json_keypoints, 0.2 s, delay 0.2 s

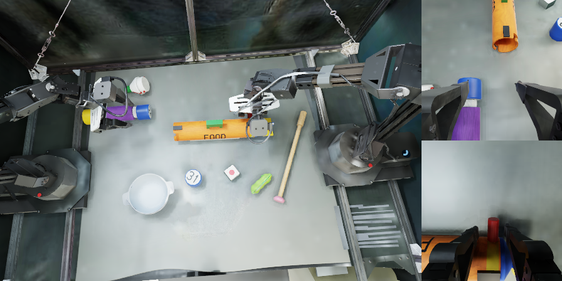R 170 -169 40, 2 0 -100, -1 -100 0, 35. L 166 213 123, -1 -69 -72, -100 3 -2, 60. Camera -181 -17 835, 32 -1 -95, -9 -100 -1
{"right": {"points": [166.7, -169.1, 159.6, 169.9, -141.9, 39.6, 169.4, -196.8, 39.7]}, "left": {"points": [167.1, 296.3, 209.7, 125.7, 214.5, 122.5, 205.9, 211.8, 123.9]}}

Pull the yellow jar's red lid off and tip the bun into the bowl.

{"right": {"points": [168.8, -170.1, 159.6, 172.2, -142.8, 39.6, 171.4, -198.2, 39.7]}, "left": {"points": [179.9, 352.3, 204.4, 139.8, 268.6, 118.1, 221.4, 267.9, 119.4]}}
